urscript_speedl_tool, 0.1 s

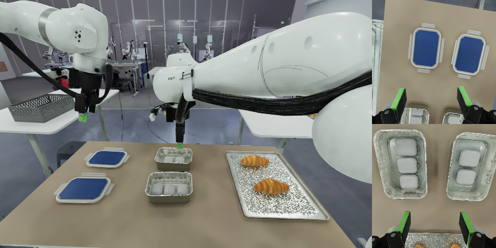R -20 371 582, 0 100 0, 1 0 100, 76. L -361 241 554, -27 96 -5, -13 2 99, 76. Camera 575, 0 44 90, 100 -1 0

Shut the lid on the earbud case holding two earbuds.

halt
